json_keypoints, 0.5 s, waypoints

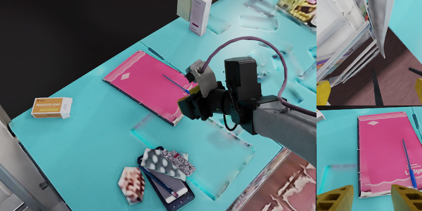R 540 -141 116, 60 59 -54, 69 -73 -3, 42. L 273 351 307, 43 -1 -90, -1 -100 1, 94. Camera 68 -33 698, 61 -4 -79, -7 -100 0
{"right": {"points": [467.7, -211.5, 180.9, 518.4, -118.6, 116.5, 560.6, -163.5, 114.6]}, "left": {"points": [221.6, 352.5, 415.1, 272.8, 294.1, 307.3, 273.4, 408.4, 306.3]}}

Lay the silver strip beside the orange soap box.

{"right": {"points": [364.1, -211.6, 202.4, 408.1, -109.0, 144.0, 461.8, -163.8, 138.8]}, "left": {"points": [221.6, 352.5, 415.2, 272.8, 294.0, 307.3, 273.4, 408.4, 306.3]}}
